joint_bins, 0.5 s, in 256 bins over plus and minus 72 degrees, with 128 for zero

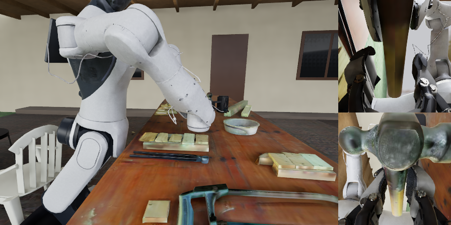R joints -172 53 134 -84 94 -45 43, 404 -13 176, 3 100 -1, 0 -1 -100, 29. L joints 174 56 -132 -92 -84 -52 -30, 340 -16 175, -4 -100 0, 1 0 100, 51. Camera 365 -869 318, -10 97 -21, 100 10 0

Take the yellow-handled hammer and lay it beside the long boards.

128 128 128 128 128 128 128 17 128 128 128 128 128 128 128 20
